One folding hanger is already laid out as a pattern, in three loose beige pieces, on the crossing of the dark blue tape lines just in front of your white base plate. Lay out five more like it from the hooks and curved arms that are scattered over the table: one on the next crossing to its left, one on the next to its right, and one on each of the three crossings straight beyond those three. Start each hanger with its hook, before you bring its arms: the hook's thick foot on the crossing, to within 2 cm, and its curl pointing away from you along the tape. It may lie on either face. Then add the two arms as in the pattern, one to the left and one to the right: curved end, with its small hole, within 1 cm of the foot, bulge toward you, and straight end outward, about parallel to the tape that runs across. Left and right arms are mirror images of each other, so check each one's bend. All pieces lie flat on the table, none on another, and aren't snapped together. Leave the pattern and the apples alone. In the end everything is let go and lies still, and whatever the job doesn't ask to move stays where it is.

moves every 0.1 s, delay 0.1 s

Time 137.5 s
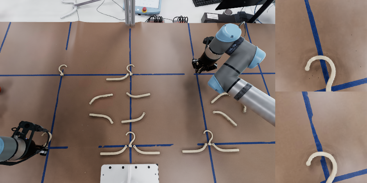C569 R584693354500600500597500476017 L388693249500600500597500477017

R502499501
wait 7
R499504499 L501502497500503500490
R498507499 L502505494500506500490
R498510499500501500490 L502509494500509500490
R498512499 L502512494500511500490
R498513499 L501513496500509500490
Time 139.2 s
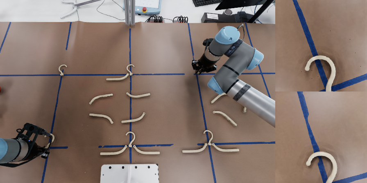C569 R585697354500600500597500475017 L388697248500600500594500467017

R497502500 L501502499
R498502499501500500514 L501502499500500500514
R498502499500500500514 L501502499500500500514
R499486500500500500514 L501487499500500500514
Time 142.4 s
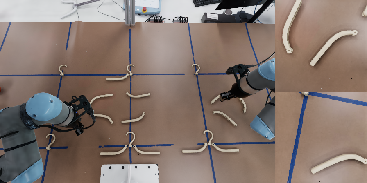C569 R607683309500600500597500522031 L430683277500600500557500418031

R510510479500489500500 L517512513500515500500
R510510479500488501500 L517512513500514500500
R509510480500488501500 L517512513500514500500
R509510480500488500500 L517512513500514500500
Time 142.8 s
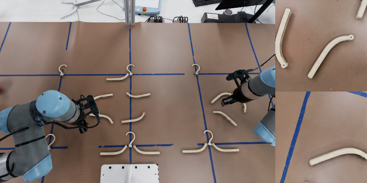C569 R610686304500600500595500532031 L435686280500600500545500410031

R509510480500489500500 L517512513500515500500
R508508484500491500500 L513509510500511500500
R508507485500492500500 L512508509500511500500
R508507486500492500500 L511507509500511500500
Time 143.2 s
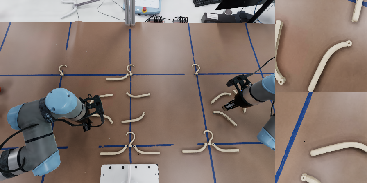C569 R611688300500600500592500540031 L438689283500600500535500406031

R507506488500493500500 L509506507500509500500
R507506488500492500500 L509506507500510500500
R507506488500492500500 L508506507500510500500
R506505490500493500500 L507504506500509500500
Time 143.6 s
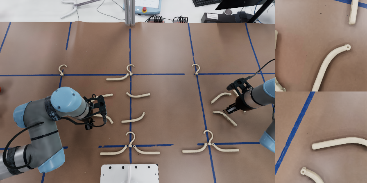C569 R613690296500600500589501546031 L441691285500600500526500403031

R506505490500492500500 L507504506500510500500
R505505491500492500500 L506504506500511500500
R505504492500493500500 L505503505500509500500
R505504492500492500500 L505504505500510500500
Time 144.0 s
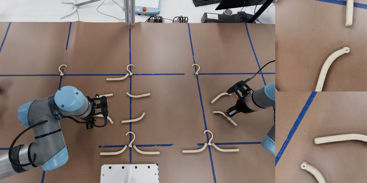C569 R614692294499600500585501552031 L443692286500600500518500402031

R505503493500492500500 L505504505500510500500
R504502494500493499500 L504503504500509500500
R504503494500492499500 L504503504500510500500
R504503494500492499500 L504503504500510500500
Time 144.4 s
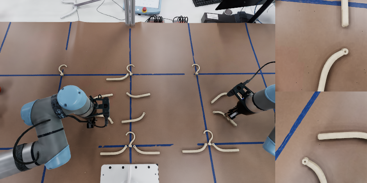C569 R615693292499600500582501557031 L444693287500600500510500400031

R503502495500493500500 L503502504501509500500
R503502495500492500500 L503502504501510500500
R503502495500492500500 L503502504501511500500
R503502496500493500500 L502502503500509500500
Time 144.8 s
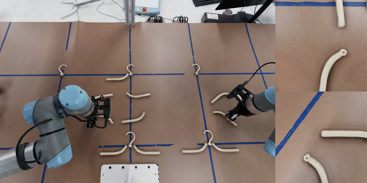C569 R615693291500600500579500562031 L445694287500600500503500400031

R503502496500493500500 L502502502500510500500
R503501496500492500500 L502502502500510500500
R503501497500493500500 L502501502500509500500
R503501497500495500500 L502501502500507500500
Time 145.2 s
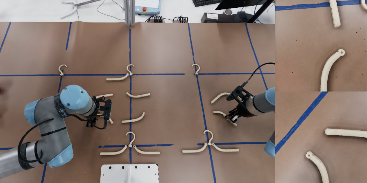C569 R616694291500600500575500567031 L445694288500600500494500400031

R503501497500497500500 L502501502500504500500
R503501497 L502501502
R503501496 L502502502
R503501496 L502502502
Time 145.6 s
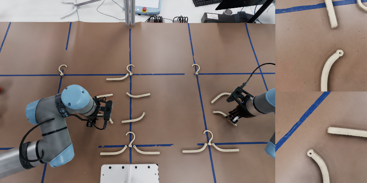C569 R616694290499600500572501570031 L446695288500600500489500401031

R503502496 L502502502
R503502496 L502502502
R503502496 L502501503
R503502496 L502501503
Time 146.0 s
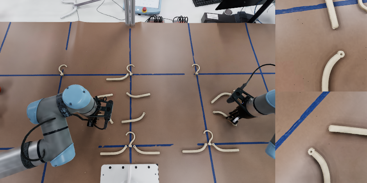C569 R617695289499600500571501570031 L446695289500600500488500401031

R503501497 L502501503
R502501497 L502501502
R502500498 L501500502
R502500499
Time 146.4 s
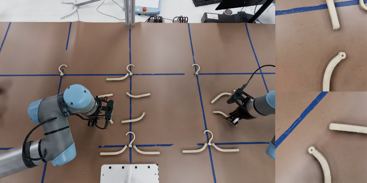C569 R617696288499600500571501570031 L447696289500600500488500401031

R502499499
hold
hold
hold
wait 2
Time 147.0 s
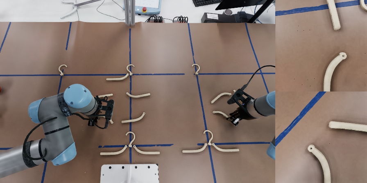C569 R618696288500600500572500570031 L447695289500600500489500401031

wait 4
R499504501 L499505499500501500500
R499508502 L499509499
R499511502 L499512499
R499514501 L499513498
R499511500 L499511498
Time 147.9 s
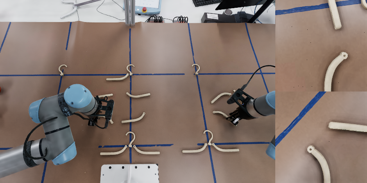C569 R617696288499600500572501570031 L447697290500600500488500401031

R499508500 L499508498
R499506500500500500469 L499506498500501500470
R500504500500500500469 L499505498500501500470
R500503500500500500469 L499504498500501500470
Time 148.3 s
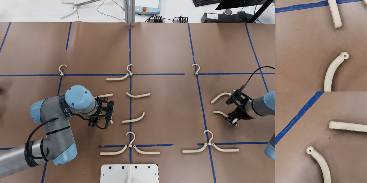C569 R617698288499600500572501570031 L447699290500600500488500401031

R500502500 L499503499
R500487500500500500482 L500487499500500500478
R500471500500500500490 L500471499500500500489
R486458516500504500490 L491458487500505500489
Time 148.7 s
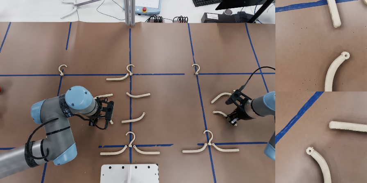C569 R617698288499600500572501570011 L447699289500600500487500401011

R472450532500507500490 L482449476500510500489
R459446546500513500490 L473446465500517500490
R449445557500518500490 L467446458500523500490
R459457546500515500490 L473459465500520500490
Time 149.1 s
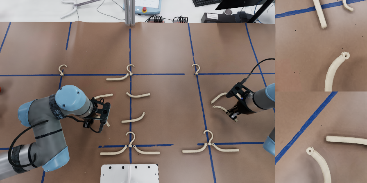C569 R612688294500600500575500566011 L444688285500600500480500402011

R457456548500517500490 L472459463500523500490
R455455550500519500490 L471458461500525500490
R450452556500521500490 L468453457500528500490
R460461545500517500490 L474462465500523500490
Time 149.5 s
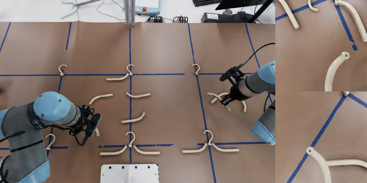C569 R601678306500600500584500554011 L437678275500600500461500408011

R458458547500518500490 L473460463500524500490
R467473537500519500490 L478475470500525500490
R474485531500522500490 L481487475500528500490
R480497524500524500490 L484498479500531500490
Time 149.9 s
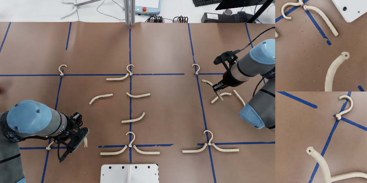C569 R590669317500600500591500541011 L431669267500600500443500418011

R484505520500525500490 L487506482500532500490
R486510517500525500490 L489510484500533500490
R487512516500525500490 L490513485500533500490
R487513515500525500490 L490514485500533500490
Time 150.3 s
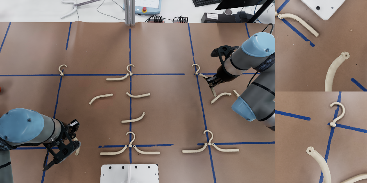C569 R586669322500600500598500521011 L427670262500600500424500435011

R487514515500525500490 L490514485500533500490
R487514515500525500490 L489515486500533500490
R487514515500525500490 L489516486500534500490
R487514515500525500490 L489516486500534500490
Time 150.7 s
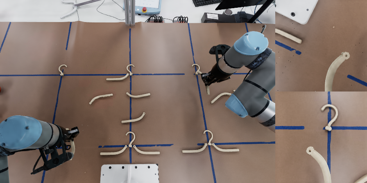C569 R582673326500600500600500501011 L425673258500600500409500459011

R487514515500525500490 L489516486500534500490
R487515515500525500490 L489515486500533500490
R487515515500525500490 L489515486500533500490
R490511511500519500490 L492512489500525500490
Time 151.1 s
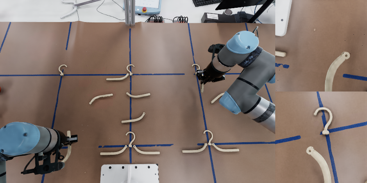C569 R579676330500600500598500480011 L422677255500600500401500486012

R490511511500520500490 L492512489500525500490
R490511511500520500490 L491512489500526500490
R489512512500522500490 L490513488500529500490
R488513513500523500490 L490514487500531500490
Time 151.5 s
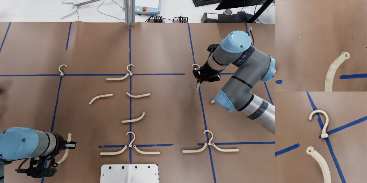C569 R576679332500600500593500463011 L420680252500600500400500508012

R488514514500524500490 L489515486500532500490
R487514514500525500490 L489515486500533500490
R487514515500525500490 L490515486500533500490
R487514514500525500490 L490514487500533500490
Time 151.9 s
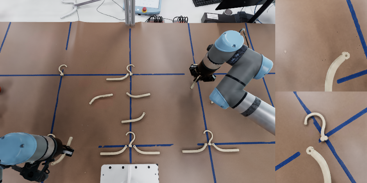C569 R573683336500600500584500446011 L418684249500600500406500534012

R490511511500519500490 L493511490500525500490
R491510511500519500490 L493510491500525500490
R491509510500519500490 L493509492500525500490
R493508508500516500490 L495507493500521500490
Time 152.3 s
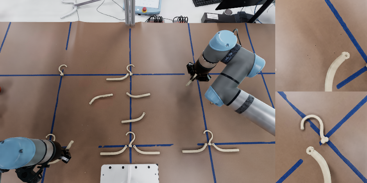C569 R571685338500600500574500433011 L416686247500600500415500553012

R493508508500517500490 L495507493500523500490
R493508508500518500490 L495507493500524500490
R494506507500515500490 L496506495500520500490
R494506507500517500490 L496506495500522500490
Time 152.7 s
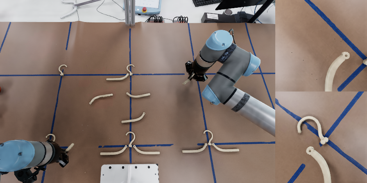C569 R569688341500600500562500422011 L415688245500600500429500570012

R494506506500518500490 L496506495500523501490
R495505505500515500490 L496505496500520501490
R496505505500517500490 L496505495500523500490
R496505505500518500490 L496504496500524500490
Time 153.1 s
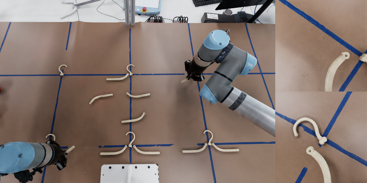C569 R567689342500600500551500414011 L414690244500600500443500582012

R497504504500515500490 L497503496500521500490
R496503504500517500490 L497503496500523500490
R496503504500518500490 L497504497500524500490
R497502503500515500490 L498503497500520500490
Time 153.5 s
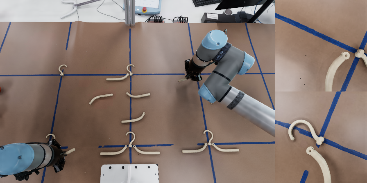C569 R567690343500600500540500408011 L414690243500600500457500590012

R497503503500517500490 L498503497500522500490
R497503503500518500490 L498503497500523500490
R498502502500516500490 L498502498500520500490
R498502502500517500490 L498502498500523500490
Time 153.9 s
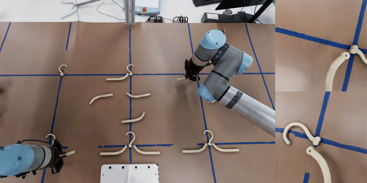C569 R566691344500600500527500404011 L413691242500600500474500597011

R498502502500518500490 L498502498500524500490
R498502502500515500490 L498502498500521500490
R498502502500511500490 L498502498500515500490
R498502502500507500490 L498502498500509500490
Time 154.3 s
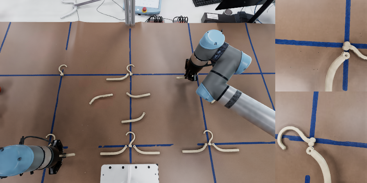C569 R565692345500600500511500401011 L413692242500600500495500600011

R498501502500504500490 L498502498500505500490
R498501502 L498502498
R498502502 L498503498
R498502502 L498503498
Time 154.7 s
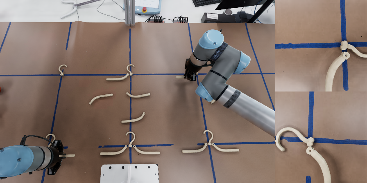C569 R565692345500600500507500400011 L412692241500600500501500600011

R498502502 L498503498
R498502502 L498502498
R498502503 L498502497
R498502502 L498502498
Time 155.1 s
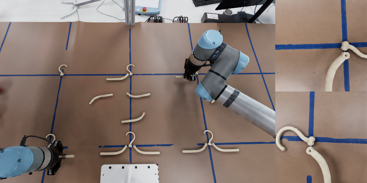C569 R564693346500600500506500400011 L412693241500600500501500600011

R499501502 L499501498
hold
hold
hold
